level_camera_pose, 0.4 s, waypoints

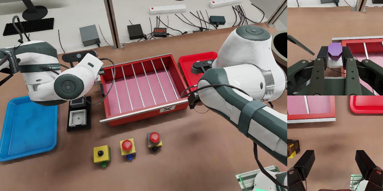R 243 597 284, 0 100 0, 98 0 21, 82. L -252 599 463, -15 71 69, 98 1 21, 26. Camera 790, -1 88 48, 100 1 0
R561649321500600500598500521082 L437650366485571569598501521026

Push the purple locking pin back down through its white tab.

R561649321500600500598500520083 L437653366485571569598501521000
